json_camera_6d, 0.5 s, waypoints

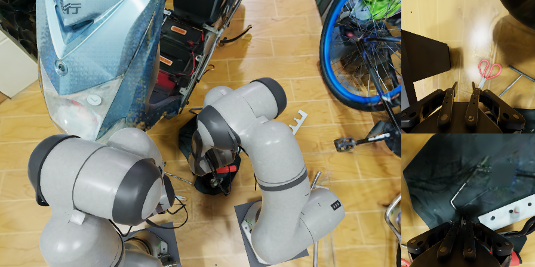R 43 91 1216, 0 31 95, 100 0 0, 12. L -156 309 1036, 5 60 80, -14 -79 60, 40. Camera 1212, 0 -31 -95
{"right": {"position": [0.043, 0.091, 1.216], "rotation": [-0.002, -0.951, 0.309, 1.000, -0.002, -0.002], "gripper": 0.012}, "left": {"position": [-0.156, 0.309, 1.036], "rotation": [-0.989, 0.143, -0.043, -0.139, -0.786, 0.602], "gripper": 0.040}}

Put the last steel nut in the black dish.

{"right": {"position": [0.052, 0.099, 1.125], "rotation": [-0.003, -0.943, 0.333, 1.000, -0.003, -0.001], "gripper": 0.000}, "left": {"position": [-0.156, 0.309, 1.036], "rotation": [-0.989, 0.141, -0.042, -0.138, -0.786, 0.603], "gripper": 0.040}}
